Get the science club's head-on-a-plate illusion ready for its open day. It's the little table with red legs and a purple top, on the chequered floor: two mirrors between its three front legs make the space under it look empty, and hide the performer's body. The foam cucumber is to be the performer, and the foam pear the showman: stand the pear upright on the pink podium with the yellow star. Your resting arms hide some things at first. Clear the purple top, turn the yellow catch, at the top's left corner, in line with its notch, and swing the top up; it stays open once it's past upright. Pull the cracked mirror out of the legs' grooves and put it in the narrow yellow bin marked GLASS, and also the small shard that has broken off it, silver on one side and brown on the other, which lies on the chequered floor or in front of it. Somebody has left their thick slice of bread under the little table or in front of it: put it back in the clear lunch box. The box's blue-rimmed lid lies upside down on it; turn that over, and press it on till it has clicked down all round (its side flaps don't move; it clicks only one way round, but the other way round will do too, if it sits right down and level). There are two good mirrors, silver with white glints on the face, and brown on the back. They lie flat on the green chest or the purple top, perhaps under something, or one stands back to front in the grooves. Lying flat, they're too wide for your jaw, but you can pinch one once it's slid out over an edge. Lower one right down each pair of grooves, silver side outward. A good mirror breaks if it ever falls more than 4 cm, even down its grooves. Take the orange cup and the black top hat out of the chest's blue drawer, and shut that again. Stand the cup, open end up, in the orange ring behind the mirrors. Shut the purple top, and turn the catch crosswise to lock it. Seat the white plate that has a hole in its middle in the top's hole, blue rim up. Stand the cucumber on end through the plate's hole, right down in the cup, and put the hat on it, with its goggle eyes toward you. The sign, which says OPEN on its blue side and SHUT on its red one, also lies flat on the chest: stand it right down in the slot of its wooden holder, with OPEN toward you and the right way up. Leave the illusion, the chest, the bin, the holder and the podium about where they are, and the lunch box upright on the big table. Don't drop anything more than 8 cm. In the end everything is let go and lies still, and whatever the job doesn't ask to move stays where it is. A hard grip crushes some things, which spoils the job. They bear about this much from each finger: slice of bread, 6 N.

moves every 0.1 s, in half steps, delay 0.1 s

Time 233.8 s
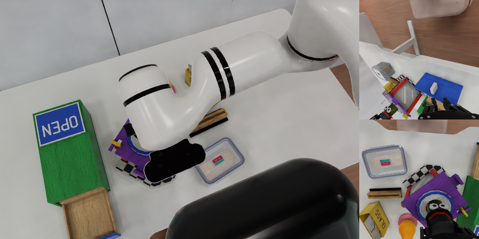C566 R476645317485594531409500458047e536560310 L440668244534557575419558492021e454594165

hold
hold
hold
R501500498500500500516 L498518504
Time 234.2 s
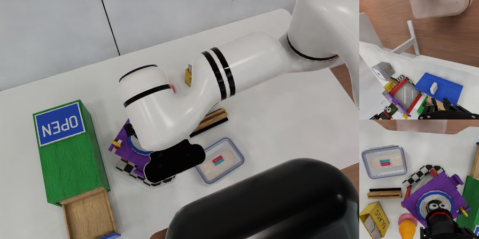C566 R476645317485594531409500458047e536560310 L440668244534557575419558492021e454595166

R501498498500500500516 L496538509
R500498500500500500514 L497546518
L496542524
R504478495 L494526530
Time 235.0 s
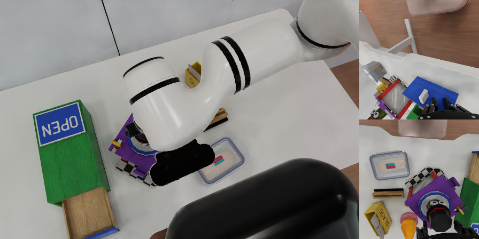C566 R480637314485594531410500457061e540556312 L437678253533558575420559491021e448601174

R589458547 L477498564
R601470554 L478498562
R602476552 L478498562
R603488553 L480498557
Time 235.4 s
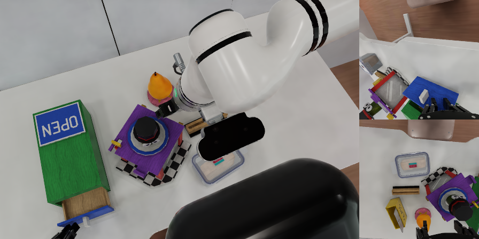C566 R497630322485594531410500456061e557550319 L432678266533557575419559491021e443604180

R603496553 L481498550
R602510550 L490498528
R601520550e617522491 L496498509
R591544546e605538484
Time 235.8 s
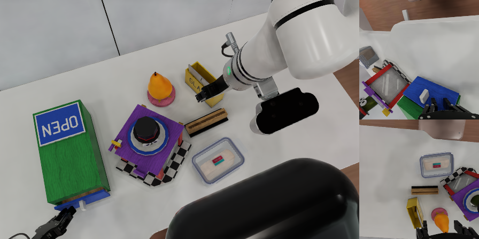C566 R517630331485594531410500456061e579550321 L429678274533557575419558492021e439605185

R585568541
R579574534
R577570533
R562556527
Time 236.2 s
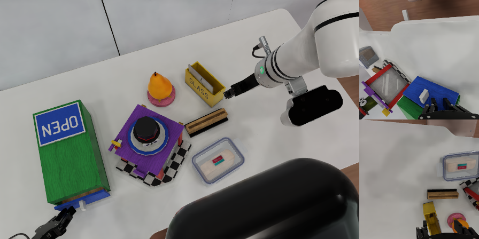C566 R533642339485594531410500457061e597557317 L429678273533557575419558492021e439605185

R548544521
R523522512
R511506505
hold
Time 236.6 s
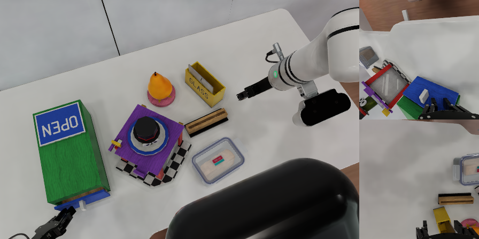C566 R541650342485594531409500458061e604560313 L429678273533557575419558492021e438605185

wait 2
L501500503
L498500506
L497500507
L497500507
L497500507
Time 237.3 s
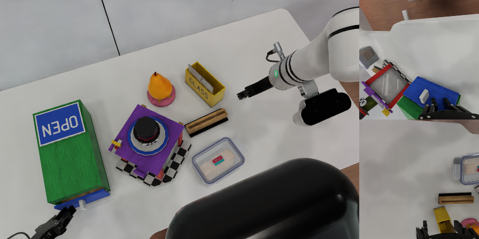C566 R541649342485594531409500458061e604560313 L429678274534557575419558492021e438605185

L496500509
L496500509
L494500508
L494500508
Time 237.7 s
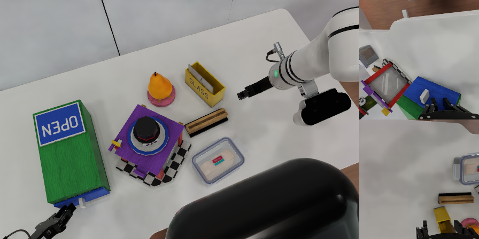C566 R541649342485594531409500458061e604560313 L429678275534557575419558492021e438606186

L494500508
L493500510
L500500500
L500500500
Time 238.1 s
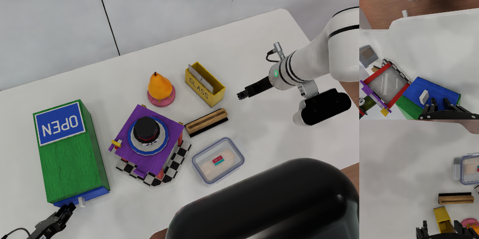C566 R541649342485594531409500458061e604560313 L428678276534558574419558492020e437606187

hold
hold
hold
L503484488
L508468475
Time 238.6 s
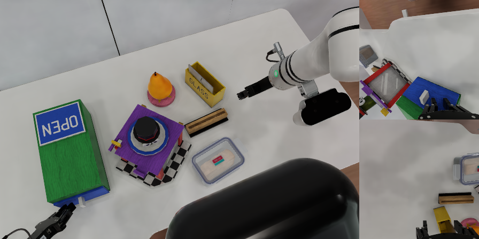C566 R541649342485594531409500458061e604560313 L429678276534557575419558492020e438605185

L516442468493500506511
L522424470487498510511
L516432483487498516515
L509450493486498518509
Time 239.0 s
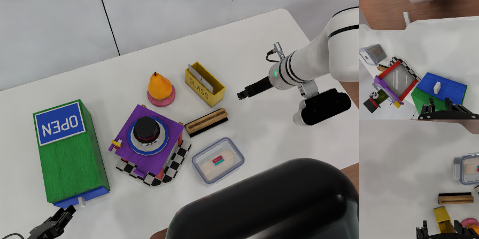C566 R541649342485594531409500458061e604560313 L432665272531562572417555488031e440599175

L507452503486498518512
L508452506487498516508
L493458541485498520512
L478466576482498523508
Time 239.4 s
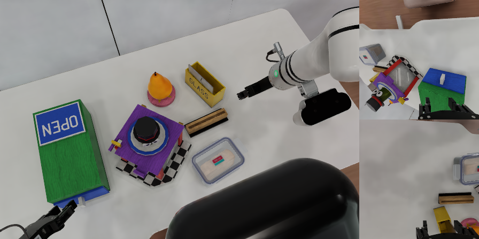C566 R541649342485594531409500458061e604560313 L434655274522572566413545479045e436592172

L468476604488504523505
L464488609491504520500
L463496611489500515500
L465494611489500515500
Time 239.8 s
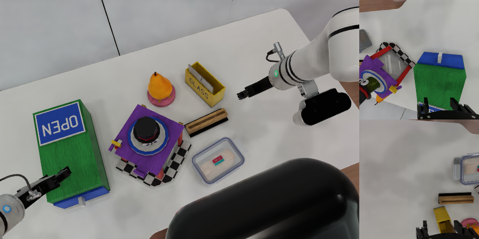C566 R541649342485594531409500458061e604560313 L427652292511581558409532473051e420594192

L467494612489502515500
L469494613489500515500
L471492614488498517500
L475492613486498518500
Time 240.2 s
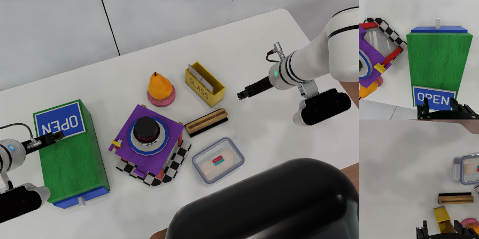C566 R541649342485594531409500458061e604560313 L419653314501586550407520469051e414592221

L479492611486498518500
L481492609486498518500
L486492588489500515500
L494490569493500512500
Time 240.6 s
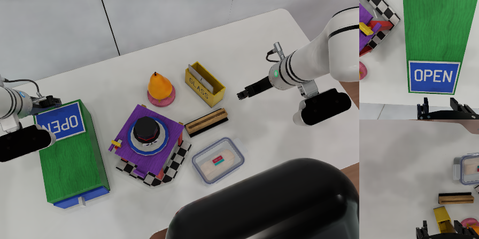C566 R541649342485594531409500458061e604560313 L413653334489591540406505465051e419585247

L498496536495500507500
L506494516
hold
hold
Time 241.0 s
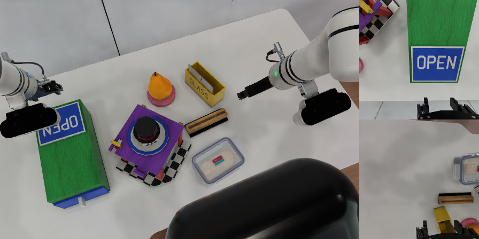C566 R541649342485594531409500458061e604560313 L412652340486591538406500465051e424580257

hold
L501514498
L503526499
L503540497
L502546496
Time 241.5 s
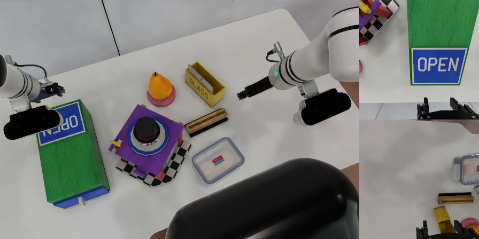C566 R541649342485594531409500458061e604560313 L413655340486591538406500465051e425582257

L502544496
L501536498
L500520500
L498508499
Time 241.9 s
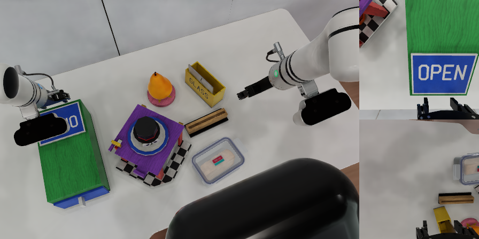C566 R541649342485594531409500458061e604560313 L413662340486592538406500465051e426585256

hold
hold
L500504500
L500506500
L499508497
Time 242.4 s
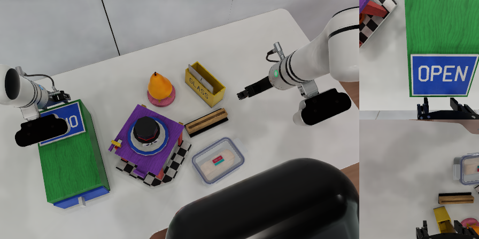C566 R541649342485594531409500458061e604560313 L413663340486591538406500465051e427585256

L498508499
L498508499
L500506500
L500506500
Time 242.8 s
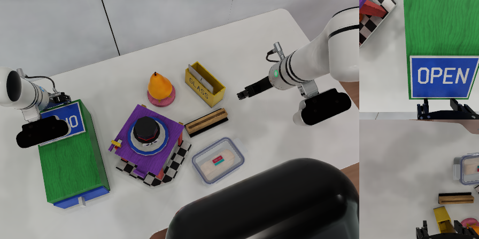C566 R541649342485594531409500458061e604560313 L413664340486592538406500465051e427585256

L500508500
L500500500
L500500500
hold
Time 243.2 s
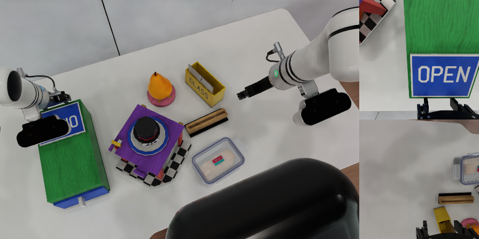C566 R541649342485594531409500458061e604560313 L413664341486591538406500465051e427585257

hold
hold
L502504494
L505510489
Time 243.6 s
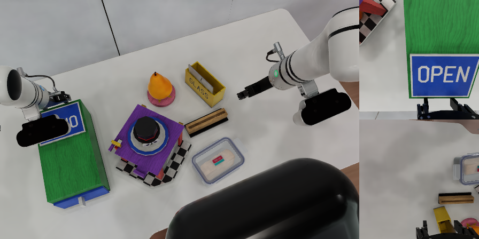C566 R541649342485594531409500458061e604560313 L413664341486591538406500465051e427585257

L508510475
L512510462
L512512453
L508514451
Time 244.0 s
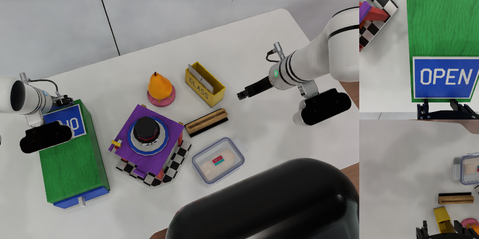C566 R541649342485594531409500458061e604560313 L415664338486591540406500465051e425588252

L509514449
L508514447
L508514445
L508514445
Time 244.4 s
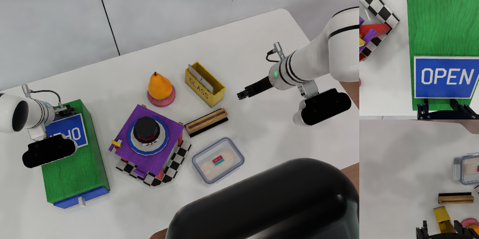C566 R541649342485594531409500458061e604560313 L418664331486590540406501466051e422591246

L508512445
L509512443e495522461
L511514444e499524461
L512512446
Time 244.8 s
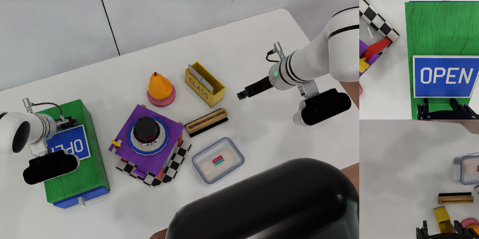C566 R541649342485594531409500458061e604560313 L420664323485590540406500466051e420594239

L514512447
L512510446
L511510448
L511512448
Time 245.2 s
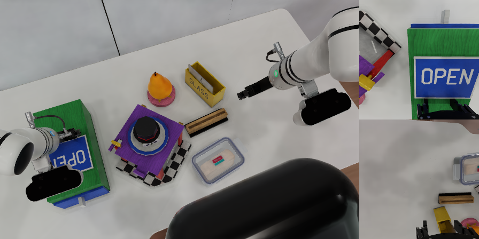C566 R541649342485594531409500458061e604560313 L423664316486591540406500465051e420597233

L511514448
L511512448
L509512447e502514464
L505512452
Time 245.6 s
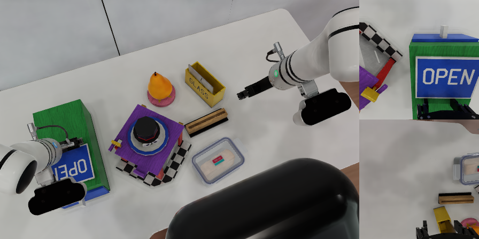C566 R541649342485594531409500458061e604560313 L426664310486590540406501466051e420598228

L506508461
L509508465
L505510474
L503510477
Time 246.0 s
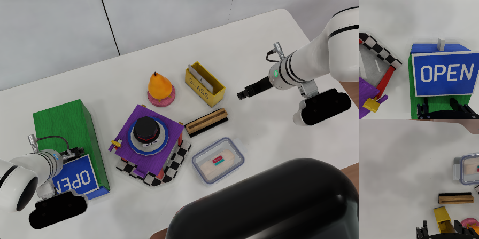C566 R541649342485594531409500458061e604560313 L427664305486591540406500465052e420600224

L504510476
L505510474
L506510472
L504508471
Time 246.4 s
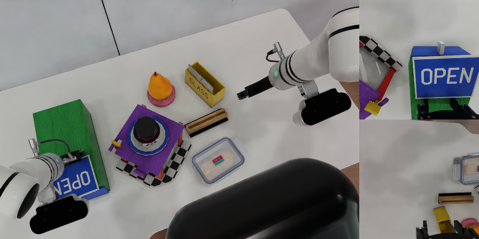C566 R541649342485594531409500458061e604560313 L428664303485590540406500465052e420600222

L503510473
L502510481
L500510485
L500510485
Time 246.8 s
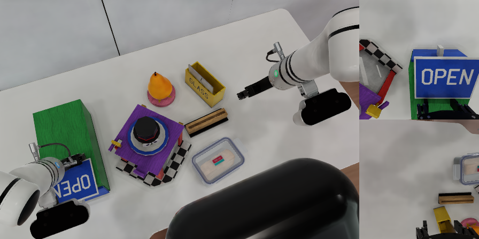C566 R541649342485594531409500458061e604560313 L428664301486591540406500465052e420601221

L500508485
L500500500500500500500
hold
L501500498
L499498497
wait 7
L500480500501500498494
L499462502501500498494
L505442483510492487477
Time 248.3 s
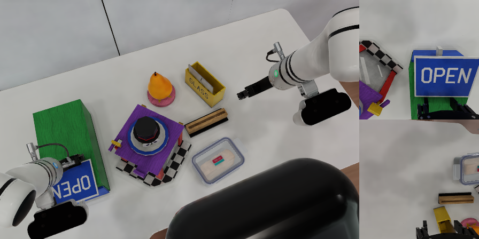C566 R541649342485594531409500458061e604560313 L428662300486591540406501465049e420600219

L513432460518486473480
L504460434520482463482
L500484430523480457492
L497502427523476456500
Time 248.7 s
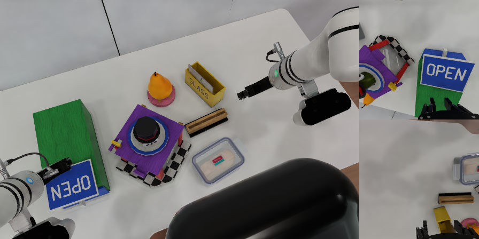C566 R541649342485594531409500458061e604560313 L431650293501586551412525459025e420598203

L496504429526476455500e585490354
L492504433525474452500
L489502439523472451500
L485500450525474452500
